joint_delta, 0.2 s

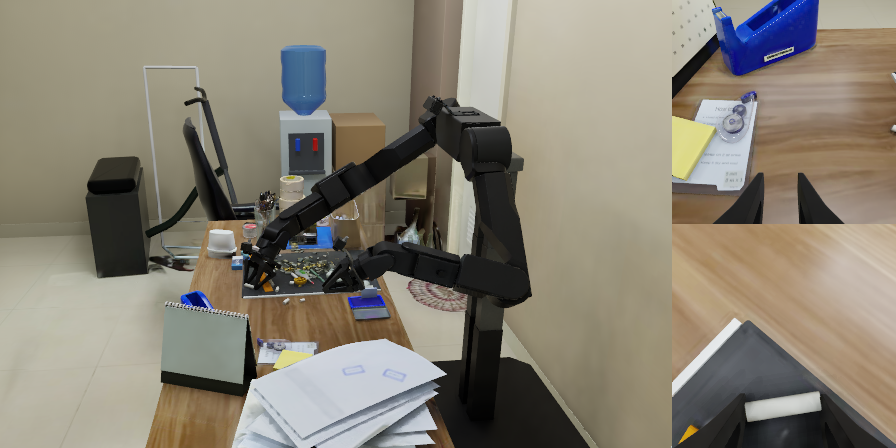R joints -58 -4 68 -21 -50 15 28, 645 43 18, 47 42 -77, 67 -74 0, 43. L joints -2 -34 -6 110 32 14 -42, 434 326 135, 86 -3 -50, -3 -100 1, 20. Camera 533 1733 824, -8 -94 -34, -100 9 0

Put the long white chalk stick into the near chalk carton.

R501496503498502502499489 L500500500500500500500501
